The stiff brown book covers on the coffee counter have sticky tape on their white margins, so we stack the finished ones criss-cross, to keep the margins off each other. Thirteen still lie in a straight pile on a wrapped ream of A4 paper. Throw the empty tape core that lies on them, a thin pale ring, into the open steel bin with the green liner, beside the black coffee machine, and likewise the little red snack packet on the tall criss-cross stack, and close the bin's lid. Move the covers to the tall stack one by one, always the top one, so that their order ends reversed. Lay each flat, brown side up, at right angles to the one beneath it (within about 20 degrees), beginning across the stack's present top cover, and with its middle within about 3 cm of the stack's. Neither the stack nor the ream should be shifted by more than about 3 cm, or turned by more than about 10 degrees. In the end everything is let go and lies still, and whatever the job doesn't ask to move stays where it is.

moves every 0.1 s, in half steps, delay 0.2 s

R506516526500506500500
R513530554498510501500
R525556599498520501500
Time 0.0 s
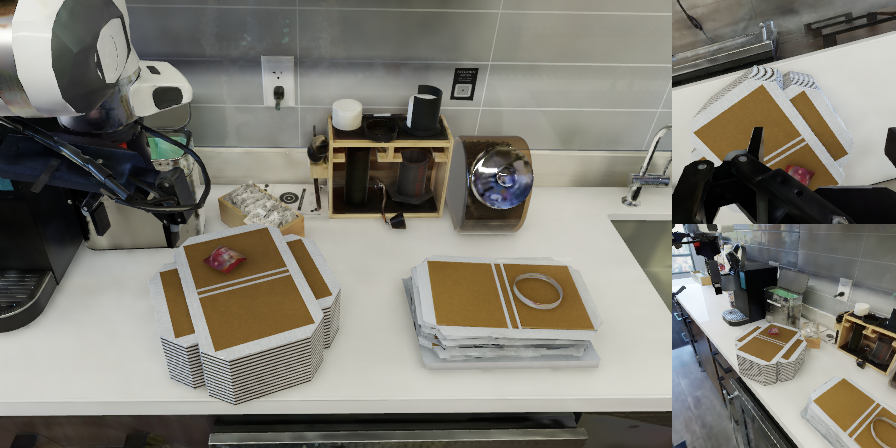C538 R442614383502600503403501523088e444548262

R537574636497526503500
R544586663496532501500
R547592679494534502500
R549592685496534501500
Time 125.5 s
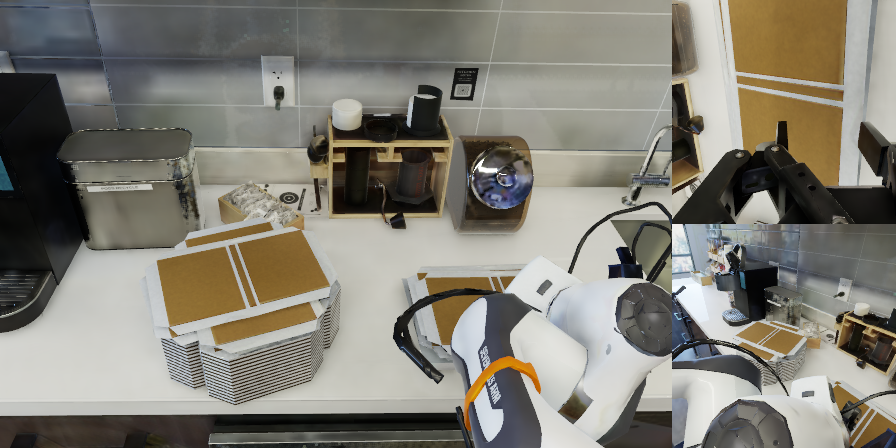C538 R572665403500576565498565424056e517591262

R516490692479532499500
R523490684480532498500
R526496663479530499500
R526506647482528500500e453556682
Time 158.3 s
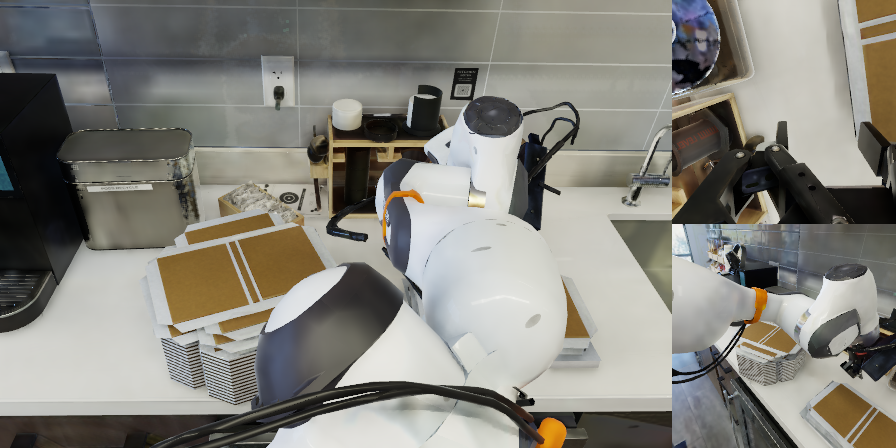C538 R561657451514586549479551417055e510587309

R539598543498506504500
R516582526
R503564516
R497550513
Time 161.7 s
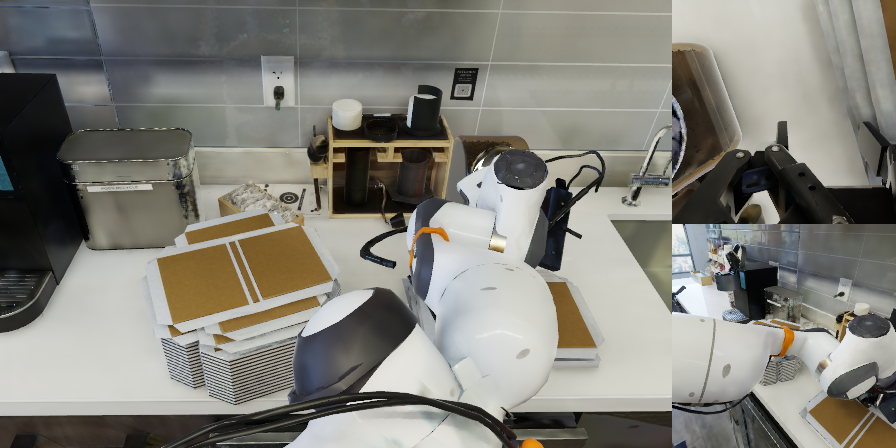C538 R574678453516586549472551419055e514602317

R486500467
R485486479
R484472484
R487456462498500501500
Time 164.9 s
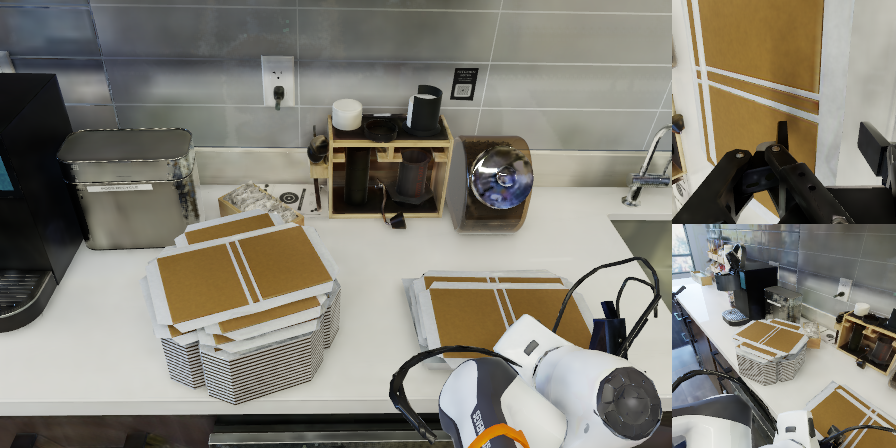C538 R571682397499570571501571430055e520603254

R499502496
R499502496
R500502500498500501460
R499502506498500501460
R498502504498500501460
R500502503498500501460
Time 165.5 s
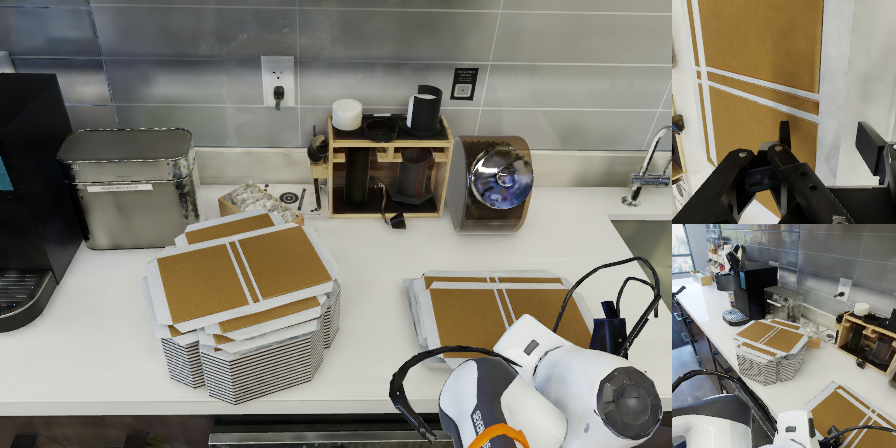C538 R571682397499570571501571430047e520603254

R487484503498500501469
R474466503498500501479
R462436508498498501480
R451414510497498500481
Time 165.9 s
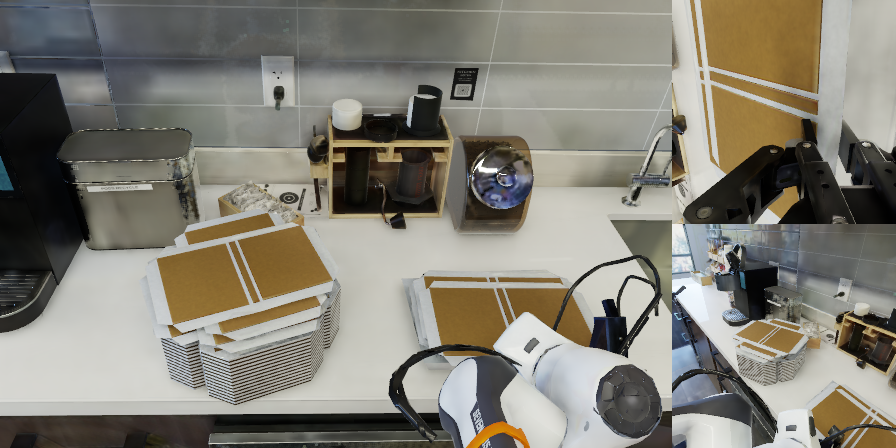C538 R571681397499570571501571430020e520602254

R454388525496498501484
R460370536494498502486
R465362552493498504490
R469360562493498504492
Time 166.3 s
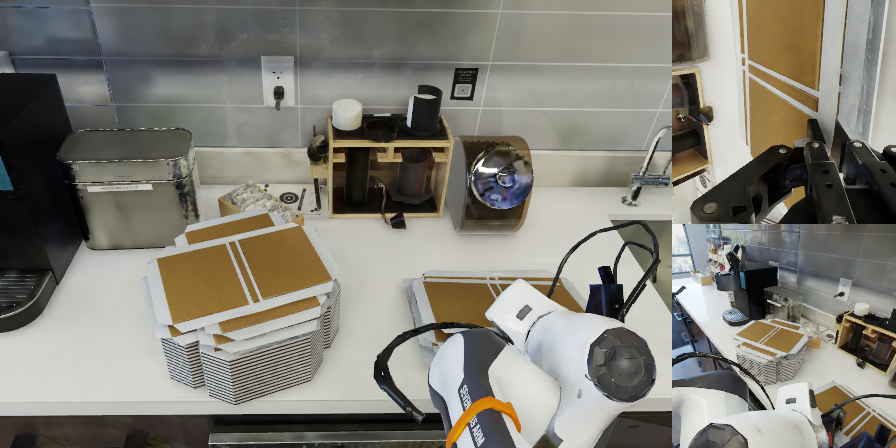C538 R567666402500569573501573431010e517596254

R450364552491504502495
R428366542490510503500
R394378536484528506500
R366390530477542506500
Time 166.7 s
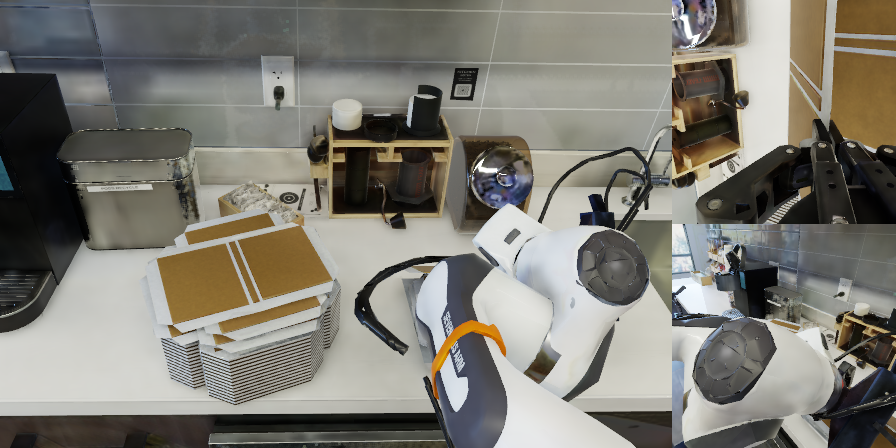C538 R559645411499570572500572430003e513585259

R347404525471554506497
R342416522466562502497
R343428521464568501497
R348438520466572500497
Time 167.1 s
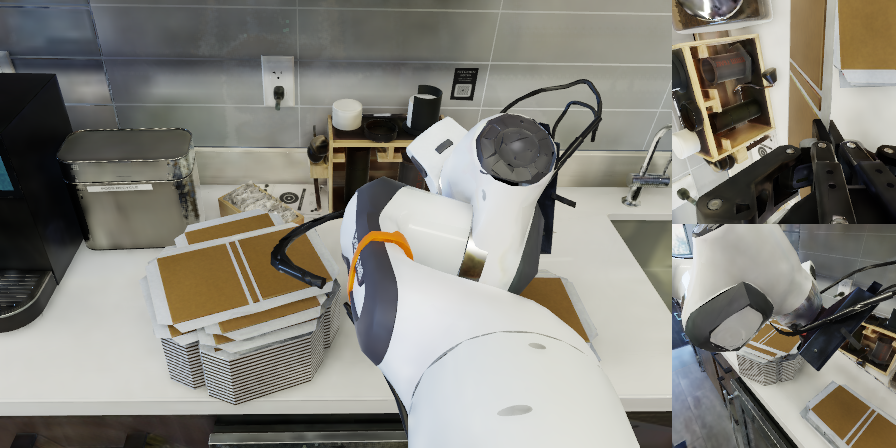C538 R537626419506574567484567427003e499568265

R349450521473574499497
R347452523480574498497
R343456521490574498497
R342450519501574494497
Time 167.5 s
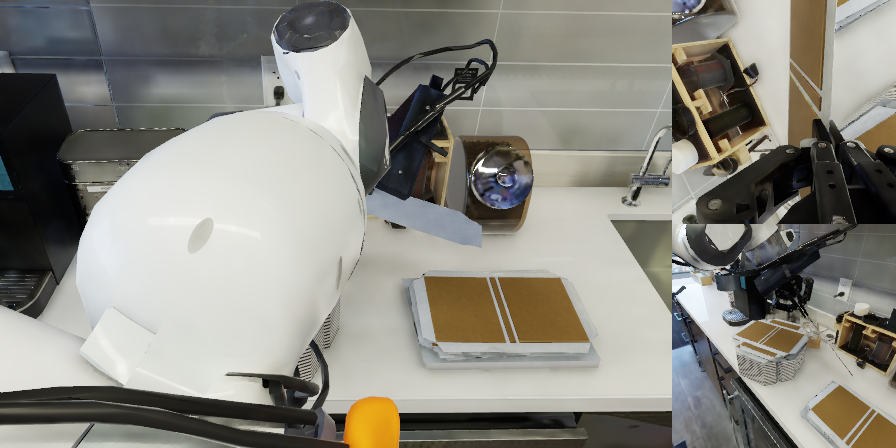C538 R508619423524584548459553426003e474551275

R338452517508574491497
R335454517512574490497
R351468517512566490497e433498566
R366478520512558490497e432504572
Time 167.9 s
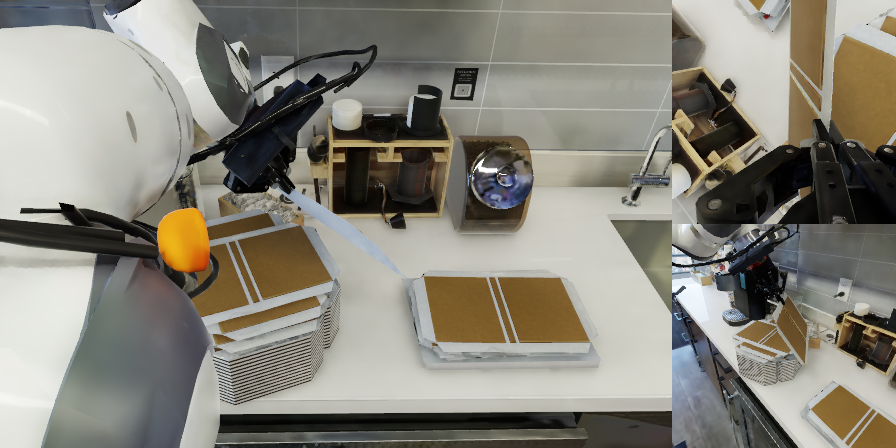C538 R480620424540586531435551444003e459547285

R410500517511540491497
R447516515511524494497
R461528503509510495497
R455534490507504496497
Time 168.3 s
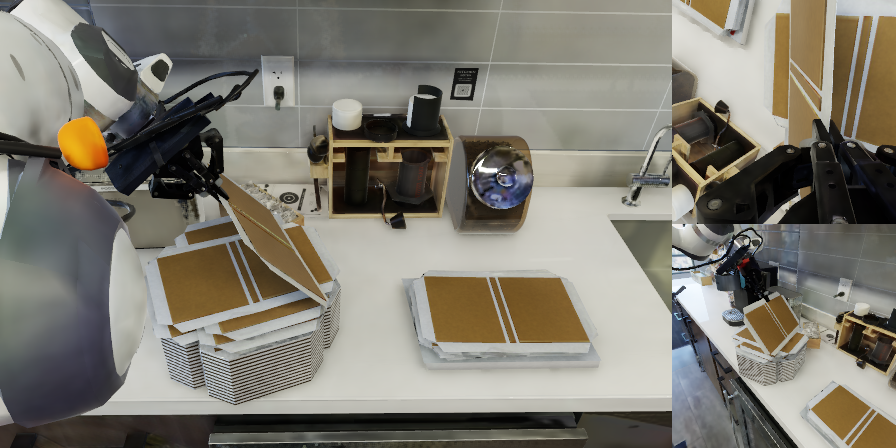C538 R458626424552583521425556465004e449547294

R445554481506500498497
R437572474506498498497
R442578478504496499500
R453578481503496500495
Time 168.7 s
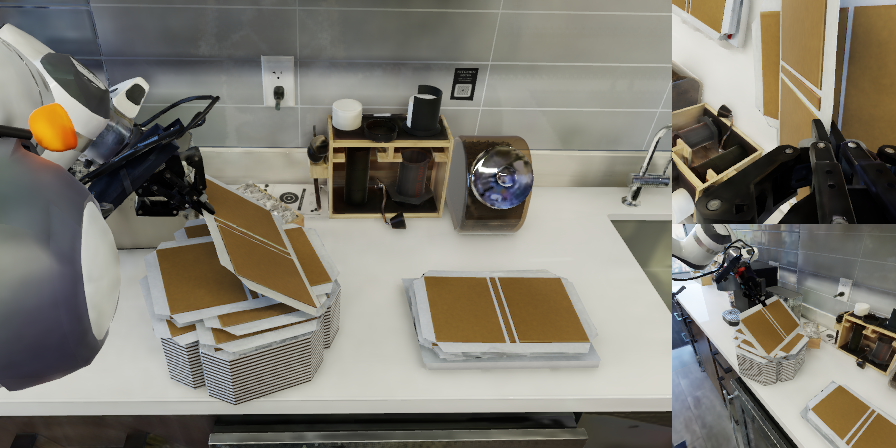C538 R452633423558578522428562470005e445548297

R467568488503496503493
R474560493504498505491
R480548498502498506490
R483538501502498506489
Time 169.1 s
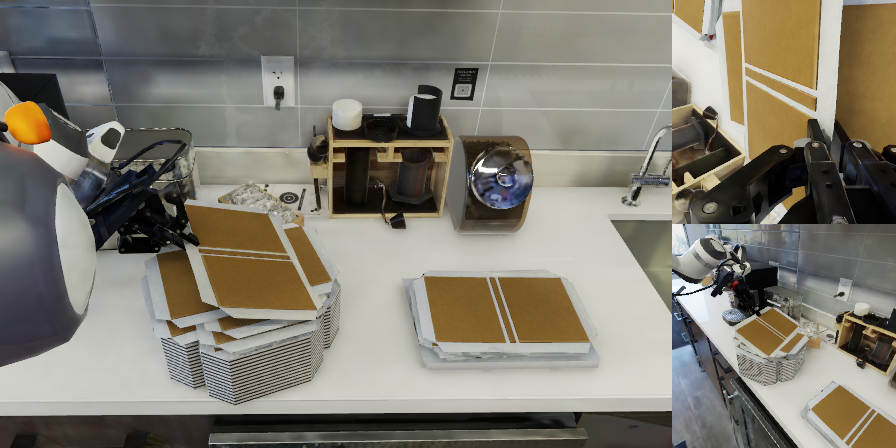C538 R446646420562575523431566471011e441549300

R485526504504498507488
R487518506502496509487
R488504507502496509486
R489494509502496509490
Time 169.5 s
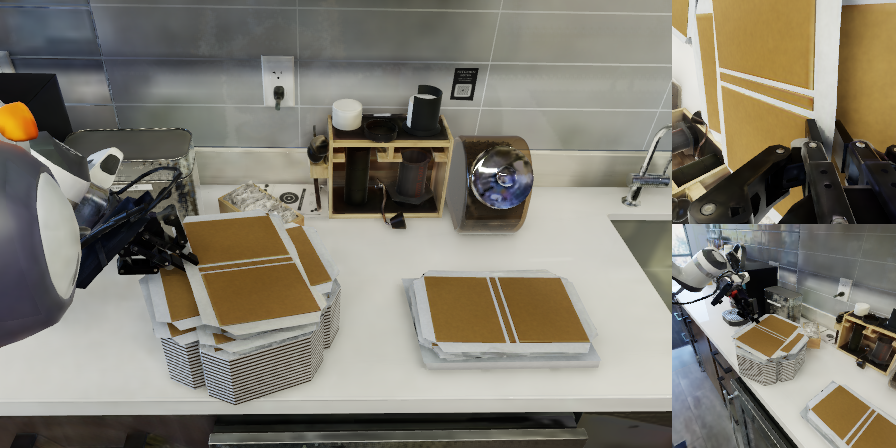C538 R445654418563575523431566471014e438550302

R489488509503496510490
R490486510503496510490
R490486510503496510490
R490484510503496510490
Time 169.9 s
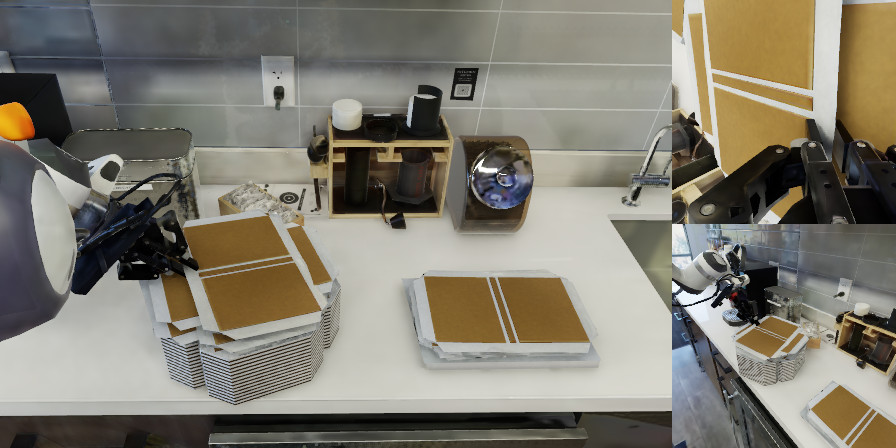C538 R445656418563575523431567471015e437550303

R489484509502496509490
R489484506502498509490
R490486500499498506490
R490490498
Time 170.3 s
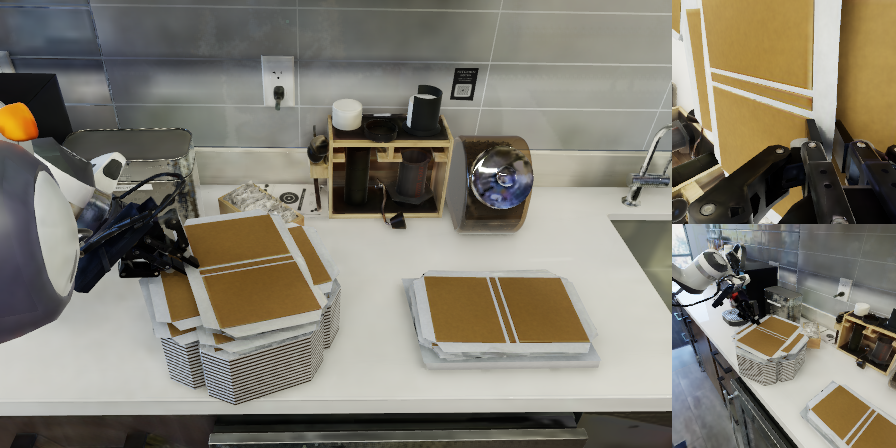C538 R445656419561575524430566472015e438550303

R492492496
R493496498
R495500497
R497502497
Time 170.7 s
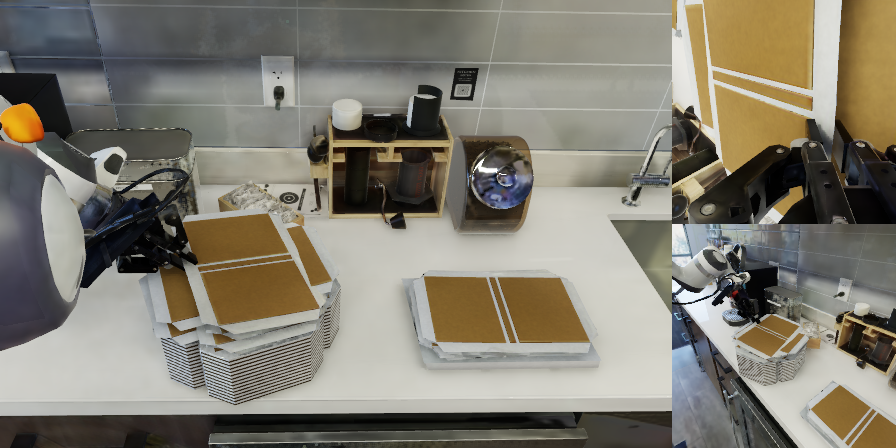C538 R444654420559577525429564471014e439549302

hold
hold
hold
hold
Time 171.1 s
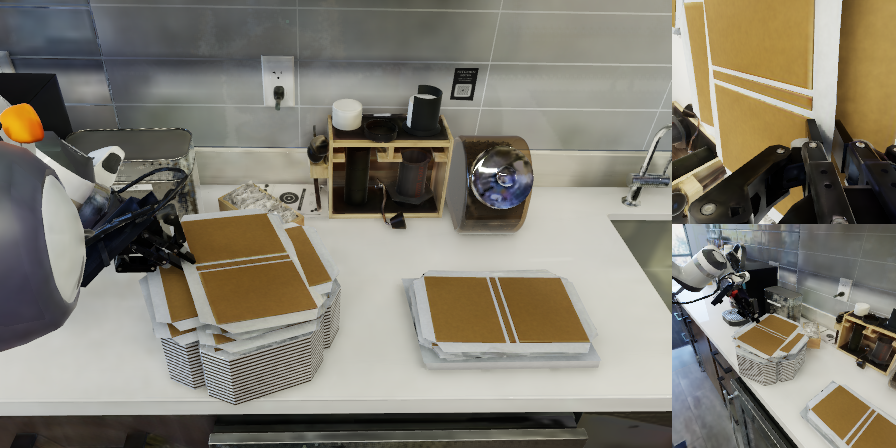C538 R443654420559577525429564471014e439549302

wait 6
R503500500500502500540
R503498500500502500540
R500488500502500499540
R499472506503498497529
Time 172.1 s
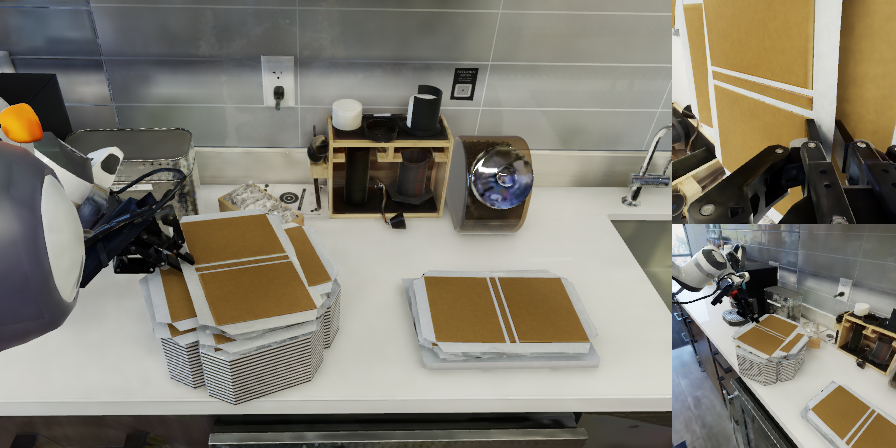C538 R443655419559577524428563471020e439549302

R494440505503498497520
R488410505503496497510
R527388504501474502500
R565380503498452504500
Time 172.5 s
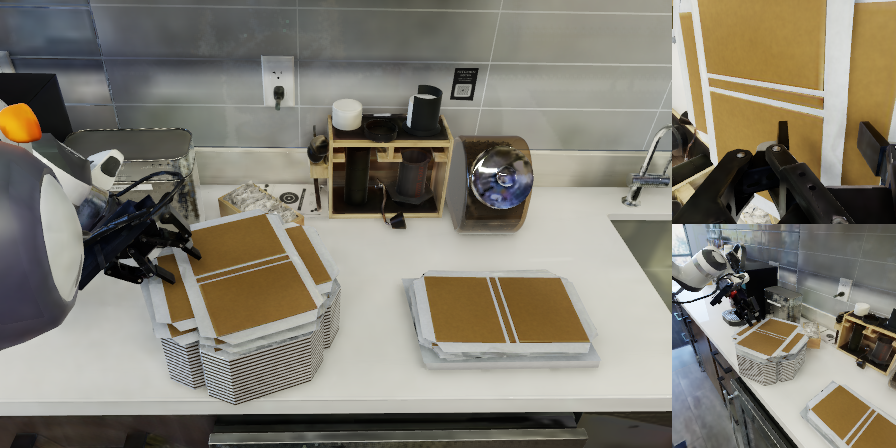C538 R443654418559577522428563471055e440549301

R633404501496426508500
R682436497496406511500e720514362
R706470495496400514500e730534367
R704494492494396515500e727556382
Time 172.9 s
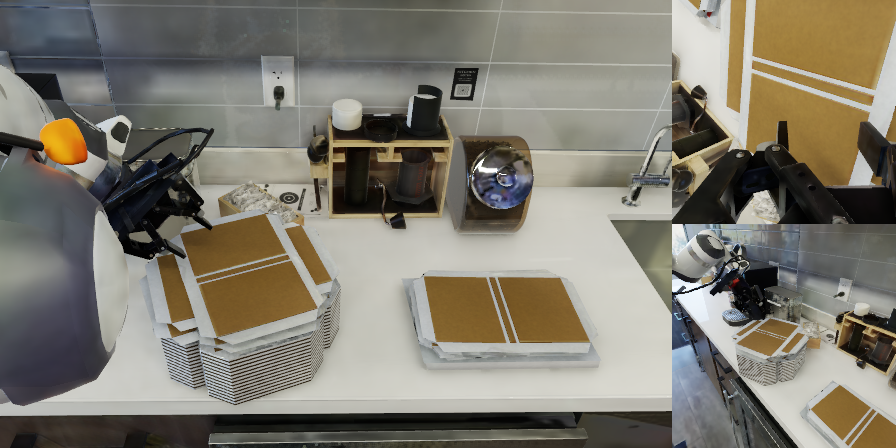C538 R452641420553579530435561455055e451548293

R686516505494404518500
R670526523497416515500
R657532549500434510500
R650536571499450506500
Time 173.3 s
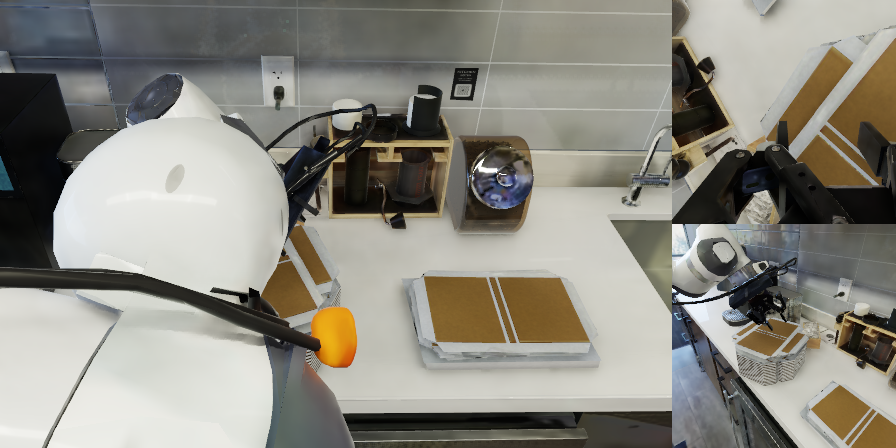C538 R488640419531584544457554428055e477552279

R649540592500466503500
R649542605500476500500
R653548612502486499500
R656558613500492500500
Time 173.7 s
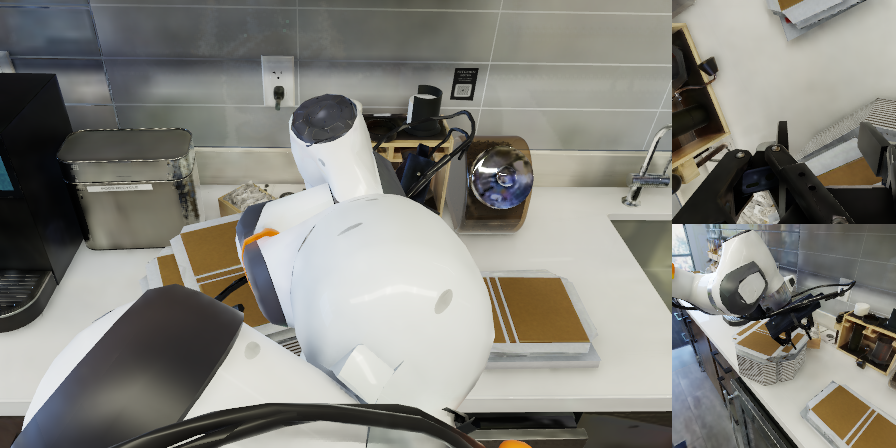C538 R514646426517586548471551419055e495563281

R657568611
R660576612498496501500
R661582613498498501500e558636626
R664590613497500500500e541646637
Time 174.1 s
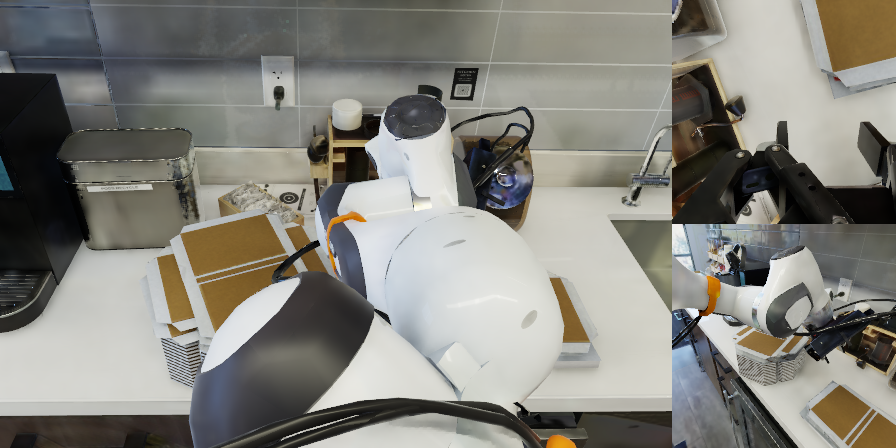C538 R538651439516586549472551419055e506575294

R651594606
R637594599494498499500
R597598576
R563604551
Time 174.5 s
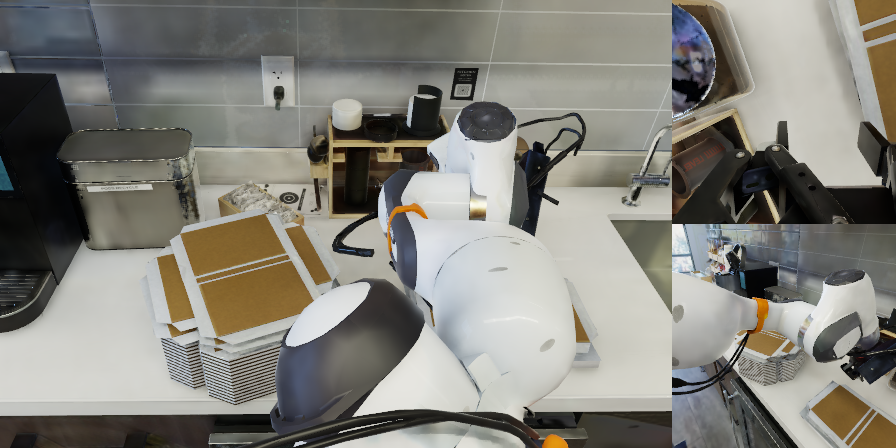C538 R562660452517586548471551419055e513591308

R533602530
R514594514
R505578509
R502564509496498495500
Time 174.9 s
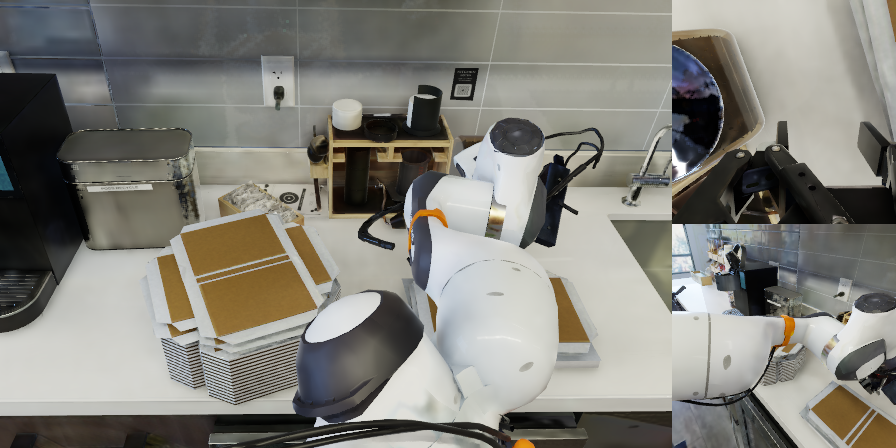C538 R572670458515586548469550419055e513604319

R500550510498496494500
R499540511498496491500
R496536511498496491500
R496536511498496491500
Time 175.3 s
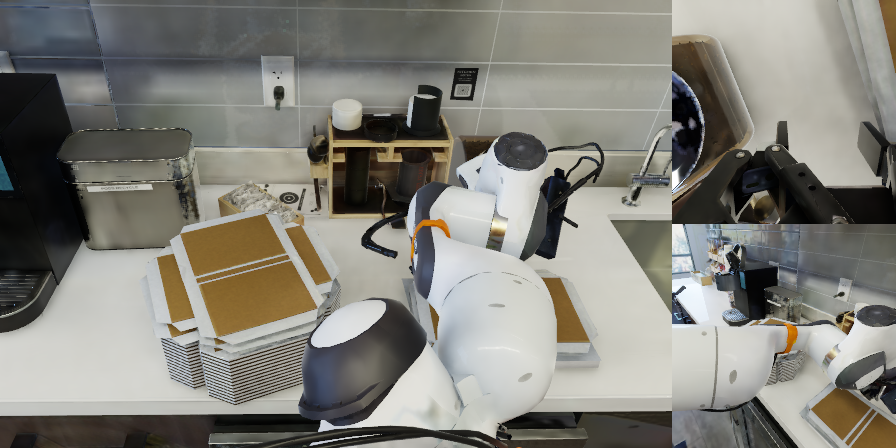C538 R573675458514587548468549419055e514608320

R496536511498496491500
R496536508496496493500
R496532508496496493500
R498522507
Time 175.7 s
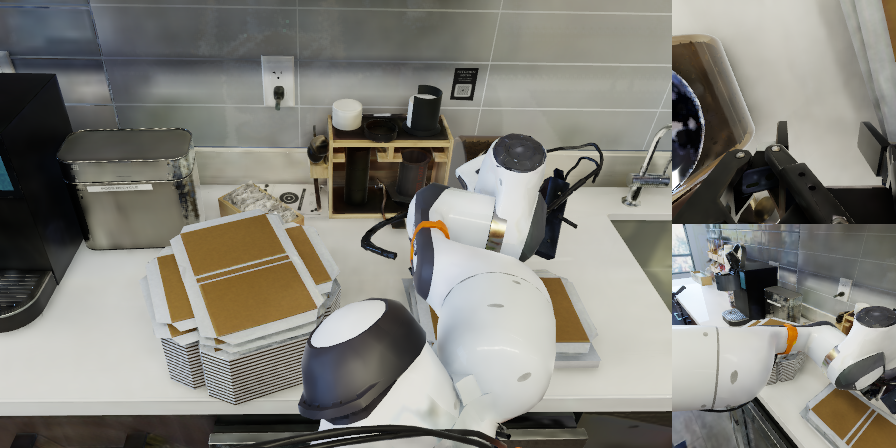C538 R573676458514587548469550419055e514608320

R501510504
R506500501
R506496498
R503496497
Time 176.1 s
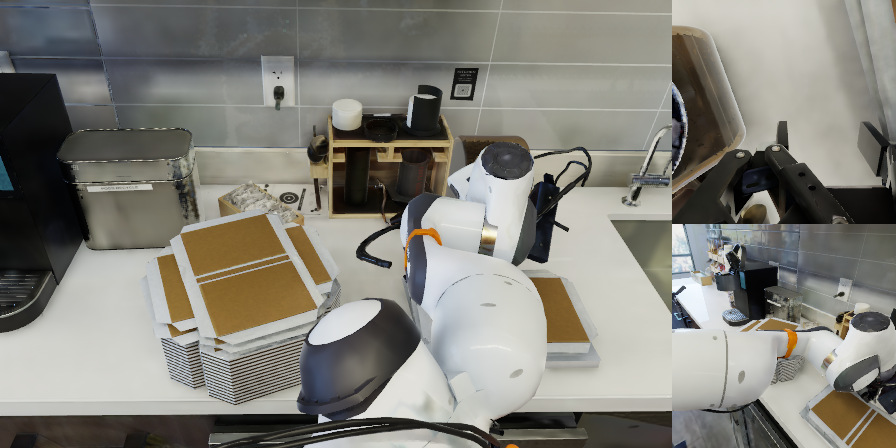C538 R572680459516587547472549418055e513610322

hold
hold
R496500498
R496500498
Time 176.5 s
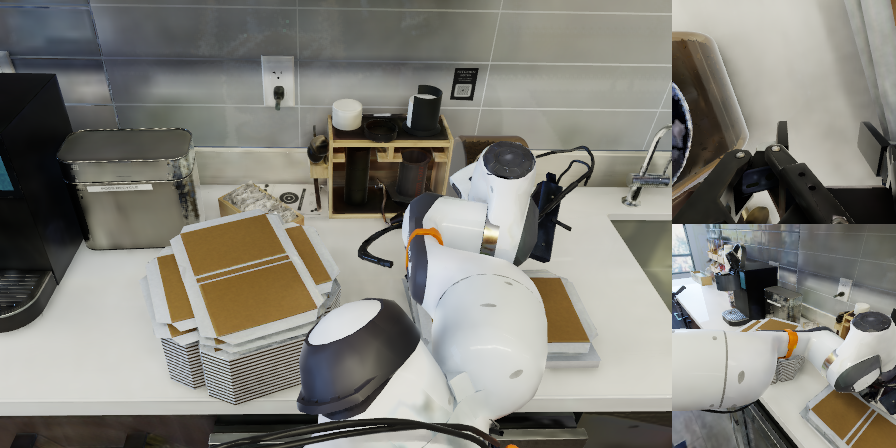C538 R573679459516587547472550418055e513610322

R496500498
R496500498
R496500498
R497500490
R496500480
R497500468
R498498460
R499496454
R498496450
R496498449
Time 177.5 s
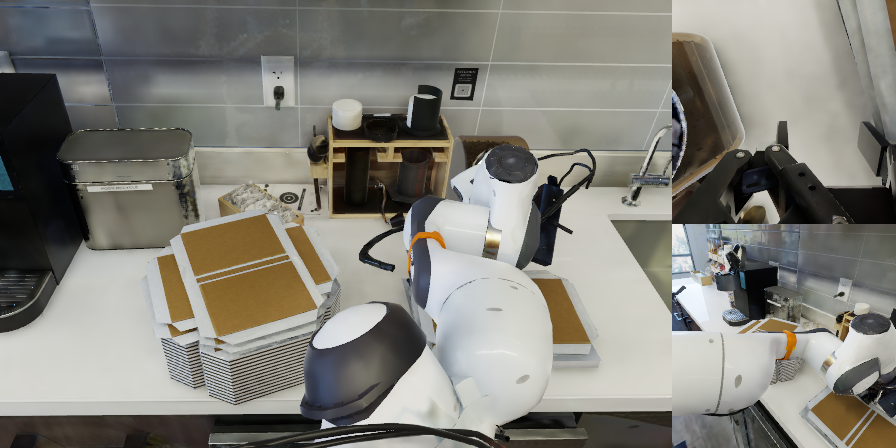C538 R573679458516587548472550418055e514609320

R493500448
R493502448
R492502447
R493500457
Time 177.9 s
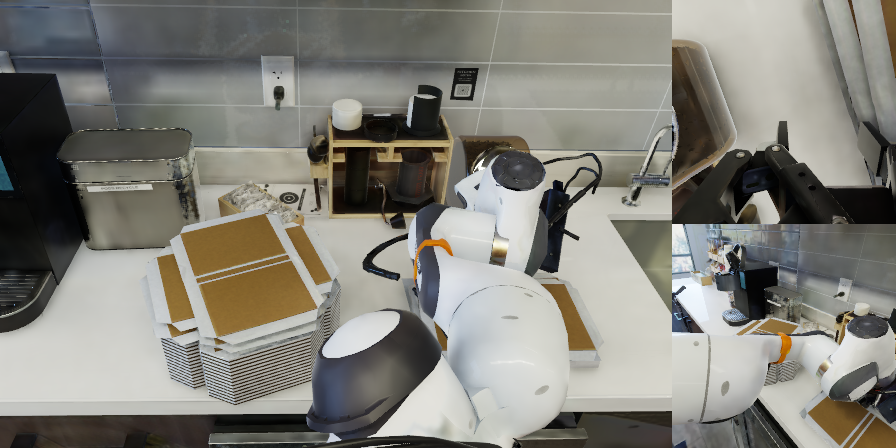C538 R574679453515586548473551418055e516606315

R492500465
R492486475
R492472481
R493456457500504500500
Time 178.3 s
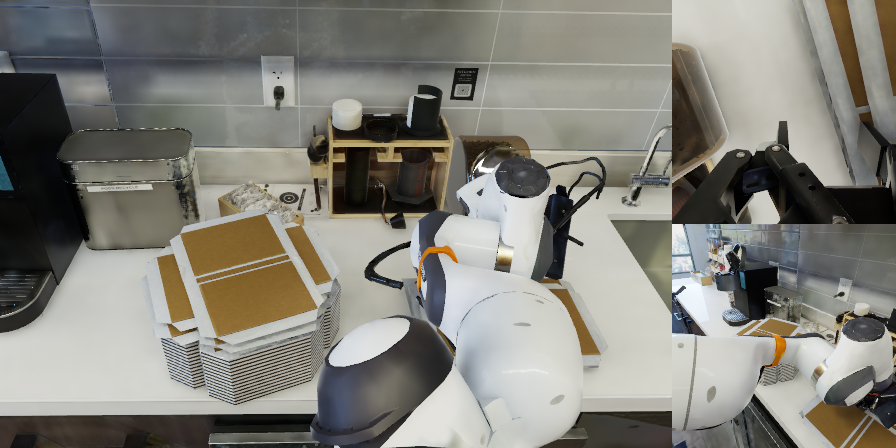C538 R574678449515586548473551418055e517604311

R494440433501502502500
R491456383507492499500
R489476343514482499500
R482502315519472497500e514446304
